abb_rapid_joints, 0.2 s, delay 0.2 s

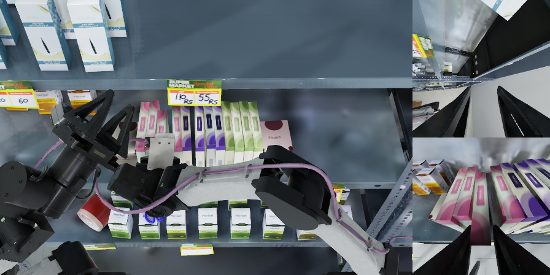R joints 73 133 97 -25 55 60, 281 146 102, 87 3 -50, 0 -100 -6, 33. L joints -53 18 40 3 -13 -104, 145 179 477, 71 -57 41, -9 51 86, 43. Camera -340 44 1103, 56 0 -83, 0 -100 0
T_ROB_R: MoveAbsJ [73.3,132.8,97.4,-25.2,55.1,59.8], vmax, fine, tool0;
T_ROB_R: g_MoveTo 33.2;
T_ROB_L: MoveAbsJ [-53.4,18.5,39.9,3.3,-13.3,-104.0], vmax, fine, tool0;
T_ROB_L: g_MoveTo 42.5;

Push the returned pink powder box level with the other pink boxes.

T_ROB_R: MoveAbsJ [76.6,132.8,95.5,-29.5,56.9,64.4], vmax, fine, tool0;
T_ROB_R: g_MoveTo 33.7;
T_ROB_L: g_MoveTo 41.7;
